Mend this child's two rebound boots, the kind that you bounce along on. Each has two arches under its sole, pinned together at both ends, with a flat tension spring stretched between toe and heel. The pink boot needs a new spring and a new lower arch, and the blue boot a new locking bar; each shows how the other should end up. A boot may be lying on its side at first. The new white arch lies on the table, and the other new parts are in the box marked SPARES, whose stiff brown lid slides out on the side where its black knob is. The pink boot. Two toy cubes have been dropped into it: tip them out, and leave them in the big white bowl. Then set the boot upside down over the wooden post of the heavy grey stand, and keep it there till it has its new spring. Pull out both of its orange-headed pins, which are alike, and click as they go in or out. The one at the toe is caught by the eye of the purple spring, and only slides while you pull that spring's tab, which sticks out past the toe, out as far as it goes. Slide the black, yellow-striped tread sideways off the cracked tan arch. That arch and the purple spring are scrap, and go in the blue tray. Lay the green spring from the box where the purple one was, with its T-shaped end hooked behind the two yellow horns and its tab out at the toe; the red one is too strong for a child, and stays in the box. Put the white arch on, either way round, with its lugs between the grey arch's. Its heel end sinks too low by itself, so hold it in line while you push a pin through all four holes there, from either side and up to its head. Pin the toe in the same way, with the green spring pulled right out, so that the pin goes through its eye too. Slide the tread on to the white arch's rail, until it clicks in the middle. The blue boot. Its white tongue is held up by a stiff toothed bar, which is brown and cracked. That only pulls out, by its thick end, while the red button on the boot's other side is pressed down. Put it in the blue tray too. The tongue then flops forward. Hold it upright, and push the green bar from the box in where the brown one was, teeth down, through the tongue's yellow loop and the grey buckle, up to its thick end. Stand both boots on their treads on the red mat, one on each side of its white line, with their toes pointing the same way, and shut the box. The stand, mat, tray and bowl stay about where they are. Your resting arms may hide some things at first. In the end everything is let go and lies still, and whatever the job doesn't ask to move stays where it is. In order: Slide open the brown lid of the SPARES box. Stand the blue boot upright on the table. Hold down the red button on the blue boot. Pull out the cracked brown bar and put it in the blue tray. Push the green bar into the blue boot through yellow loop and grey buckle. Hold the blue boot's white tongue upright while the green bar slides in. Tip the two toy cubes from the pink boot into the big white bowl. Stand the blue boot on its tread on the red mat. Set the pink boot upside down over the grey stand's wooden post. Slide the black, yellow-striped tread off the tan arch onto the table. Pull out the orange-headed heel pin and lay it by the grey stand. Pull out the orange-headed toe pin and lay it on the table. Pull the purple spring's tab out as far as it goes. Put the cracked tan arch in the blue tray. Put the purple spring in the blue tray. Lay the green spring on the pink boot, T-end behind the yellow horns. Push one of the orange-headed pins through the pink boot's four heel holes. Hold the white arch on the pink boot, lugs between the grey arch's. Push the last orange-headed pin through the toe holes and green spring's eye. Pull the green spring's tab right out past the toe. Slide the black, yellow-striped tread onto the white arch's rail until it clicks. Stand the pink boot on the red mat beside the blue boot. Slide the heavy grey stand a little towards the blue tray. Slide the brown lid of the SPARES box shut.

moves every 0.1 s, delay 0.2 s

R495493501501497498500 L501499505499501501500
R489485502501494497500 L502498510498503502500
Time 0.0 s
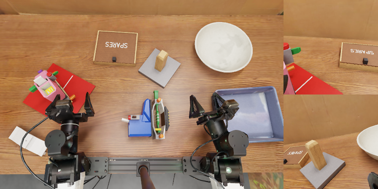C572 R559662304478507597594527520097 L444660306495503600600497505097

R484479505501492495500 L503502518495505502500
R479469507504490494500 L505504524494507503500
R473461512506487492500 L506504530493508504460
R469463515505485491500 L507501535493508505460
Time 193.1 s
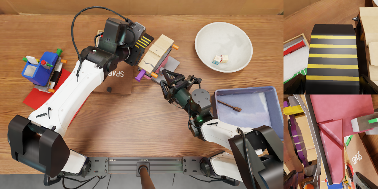C572 R521667324441521578499596474064 L501654348545565561582498442056

L503492502
L502492502
L502493502
L502496501
L501497500
hold
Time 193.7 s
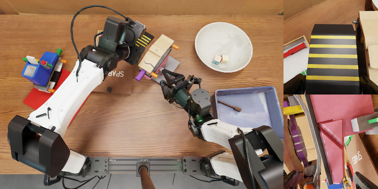C572 R521667324441521578499596474064 L501653349545564562582499442056

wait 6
R500499503503494497500 L493498495500498500490
R499498506506489493500 L486498489500495500490
R503495508510484490474 L479498484501493500490
R505493505514481488474 L473500479500492500490
R508491505516479487488 L469505476500491499490
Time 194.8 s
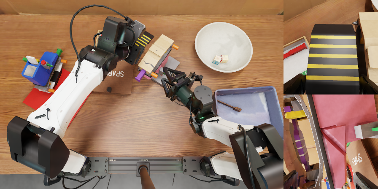C572 R523667327439520576502597476057 L501651348545563563582499443056

R508492505517478486500 L467510474499490499490
R508490505518477486500 L467515470499490499490
R509489505520477485500 L468515468499490499490
R509488505521477485500 L470518466499490500490
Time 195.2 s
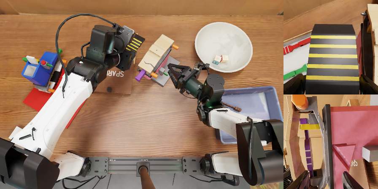C572 R529665332430520569516598488039 L492650342541561568586499449056

R510487506522477485500 L472520466499490500490
R510487507523477486500 L475524466499491500490
R511486508525478486500 L477527465498491499490
R512486508526478486500 L485530463497494499490
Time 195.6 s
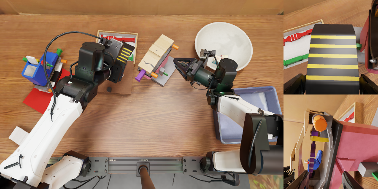C572 R536663336421522557530595505039 L484652333536559572590500456056

R512486509528478486500 L492532462497497500490
R513485511530478486500 L497535463497498500490
R514486513532478486500 L498537464497499500490
R515489517534479485500 L501539465497501500490
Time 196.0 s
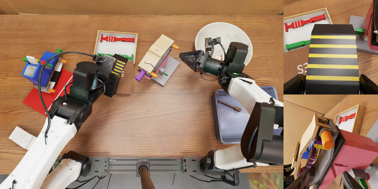C572 R543662341415527544539589522039 L479658322533559574592499460056

R517493521536479484500 L504540467496502501490
R517498520531479485500 L509541469496504501490
R518502520526480486500 L511542471495504501490
R502493510522484490500 L513544473495505502490
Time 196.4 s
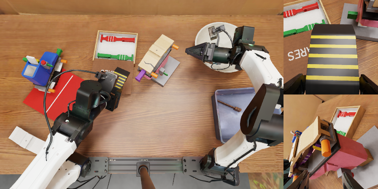C572 R550660346411534529544579542039 L481667311537559572590499456056

R487485500519487493500 L514544475494506503490
R484484494512492496500 L507536481494504503490
R485494497507495498500 L509537481494505503490
R489502499504498499500 L514538480495507503490
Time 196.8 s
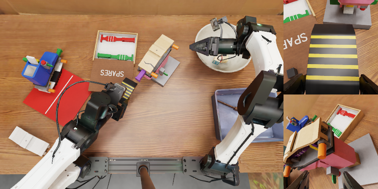C572 R553658349410537523544569557039 L487675306542560569586498449056

R493502498 L520544478493509504490
R493502493 L519545478493509505490
R493500491 L523538484495509504490
R493499492 L526531489496509503490
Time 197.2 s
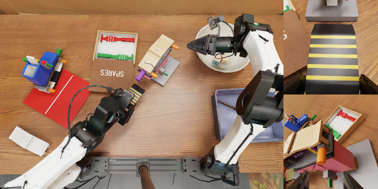C572 R551659351410538524544565562039 L494682302548560563580498440056

R493499492 L525532490495508504490
R493499492 L523532490495507504490
R494497493 L516522493497505503490
R496495496 L507520496498502502490
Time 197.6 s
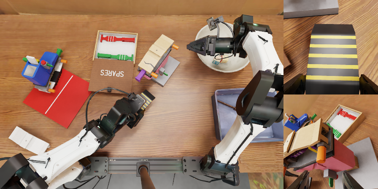C572 R551660350410538523543566561039 L504691299554563556573498432056

R498496498 L501519497
R499498499 L497524494497500502490
L493527490496500504490
L491528487495500505490
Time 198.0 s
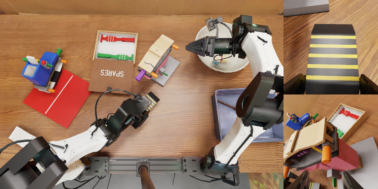C572 R549659349410538523543566561039 L508695300556563554571498429056

L490526486495500505490
L491523488496500504490
L493520491497500502490
L494519493
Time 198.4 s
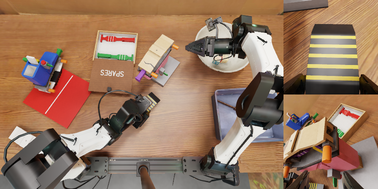C572 R549659349410538522543566561039 L509698300555564554571498429056

L493520493497500502490
L493517492497500502490
L492515490497500503490
L491514488497500503490
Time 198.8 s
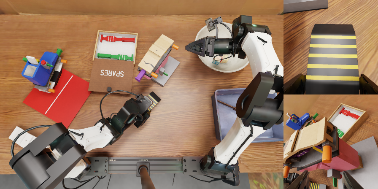C572 R549659349410538522543566561039 L510700301556562554571498429056

L491514489497500503490
L490514489496500503490
L490515488496500504490
L492513490497500503490
